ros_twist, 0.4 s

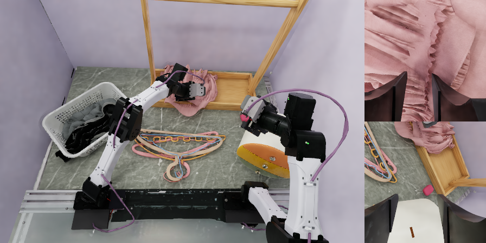R 219 -247 346, 69 52 -50, 72 -45 52, 57. L 509 -53 73, 34 -58 -74, -91 0 -42, 35. Camera -186 10 966, 52 -4 -86, 0 -100 4

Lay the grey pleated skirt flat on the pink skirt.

right_twist: {linear: {x: -0.001, y: 0.000, z: 0.000}, angular: {x: 0.00, y: 0.00, z: 0.00}}
right_gripper: {position: 0.057}
left_twist: {linear: {x: 0.010, y: 0.030, z: 0.052}, angular: {x: 0.00, y: -0.01, z: 0.02}}
left_gripper: {position: 0.054}
